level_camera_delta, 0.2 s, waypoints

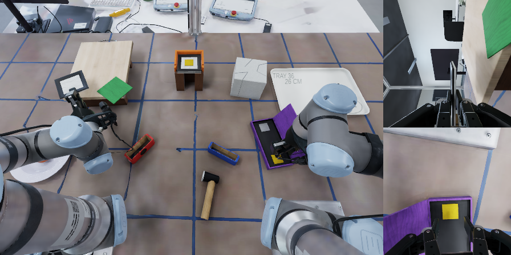R 313 656 267, 0 100 0, -98 0 -18, 44. L -420 546 454, -49 0 87, 0 100 0, 6. Camera 725, -1 87 49, 100 1 0

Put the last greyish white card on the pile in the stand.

R500500500500500500499 L543501514500507500494
